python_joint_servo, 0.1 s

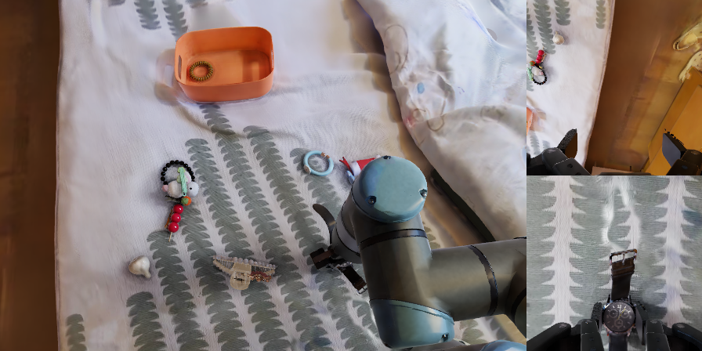R joints 74 -115 155 -130 -91 -15, 249 -196 42, 0 0 -100, 0 100 0, 37. L joints 72 -126 111 -103 -82 -14, 375 321 430, 48 1 -88, 1 100 2, 88. Camera 144 3 760, 39 -17 -91, -39 -92 0
right.servo_j([1.293, -2.007, 2.697, -2.273, -1.585, -0.269])
right.gripper.move(0.037)
left.servo_j([1.265, -2.200, 1.938, -1.794, -1.426, -0.244])
left.gripper.move(0.088)

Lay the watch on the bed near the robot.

right.servo_j([1.290, -1.998, 2.703, -2.287, -1.585, -0.272])
right.gripper.move(0.000)
